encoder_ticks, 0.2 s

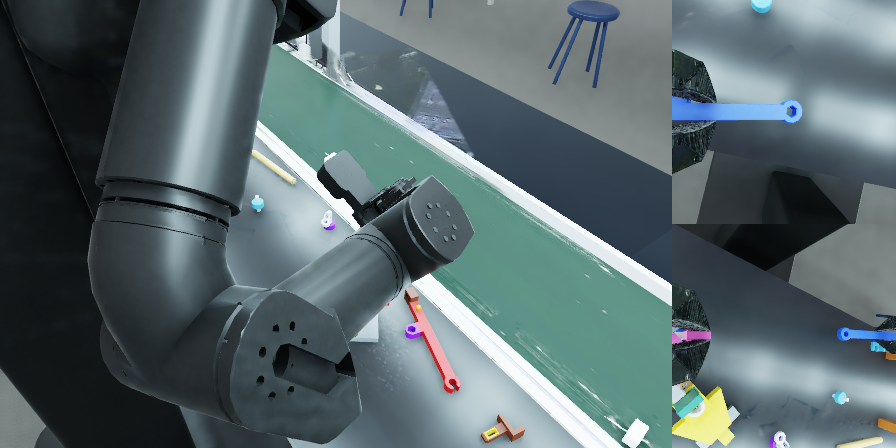R joints 38 -34 5 -123 29 -5 74, 120 -134 133, -17 60 -78, 96 28 1, 7. L joints 71 36 -5 -137 -45 30 -41, 15 231 79, 7 -23 -97, -97 -23 -2, 16. Camera -169 -601 717, 42 62 -66, 83 -56 0
2478,1660,2100,646,2378,1986,2889,7,2852,2461,1991,487,1535,2385,1587,16

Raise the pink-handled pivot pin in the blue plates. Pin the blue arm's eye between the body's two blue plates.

2486,1700,2077,649,2395,1968,2914,0,2852,2461,1991,487,1535,2385,1587,0
